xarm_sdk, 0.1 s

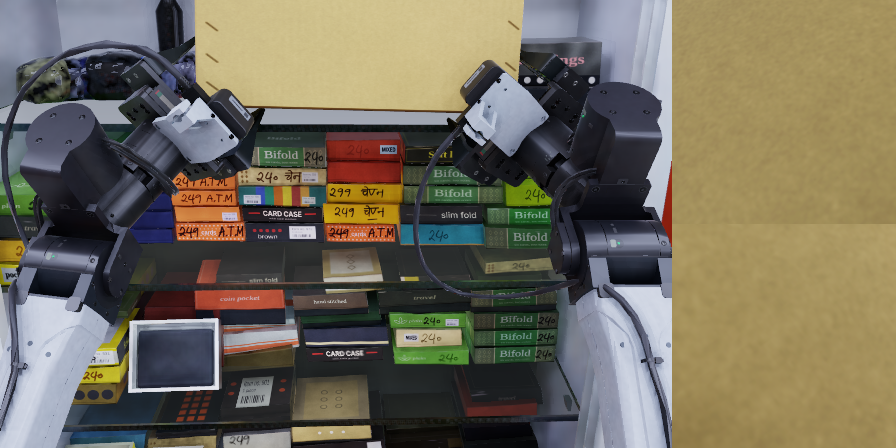R 241 -155 687, 81 43 40, -7 -61 79, 93. L 213 120 701, 66 -52 55, 15 -62 -77, 93. Camera -477 -9 799, 94 2 -34, 2 -100 0
right.set_servo_cartesian([241.1, -155.0, 687.0, 63.4, -27.6, 130.8])
right.set_gripper_position(808)
left.set_servo_cartesian([212.8, 119.6, 700.5, -54.3, -19.3, -141.4])
left.set_gripper_position(807)

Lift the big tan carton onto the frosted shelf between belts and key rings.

right.set_servo_cartesian([261.2, -152.1, 667.3, 67.7, -29.9, 129.8])
right.set_gripper_position(798)
left.set_servo_cartesian([238.4, 112.9, 676.9, -59.4, -23.2, -140.2])
left.set_gripper_position(800)
